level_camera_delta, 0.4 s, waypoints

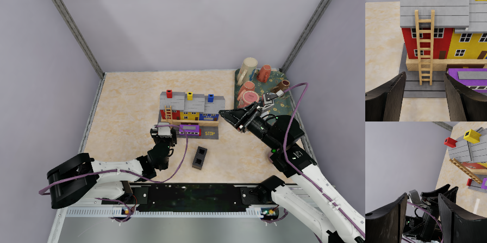R 130 541 339, -66 1 75, 31 91 26, 42. L -96 718 377, 5 8 100, 100 0 -5, 50. Camera 863, -3 87 50, 100 3 0

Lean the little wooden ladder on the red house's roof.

R500500500500500500499 L500502501499500501499
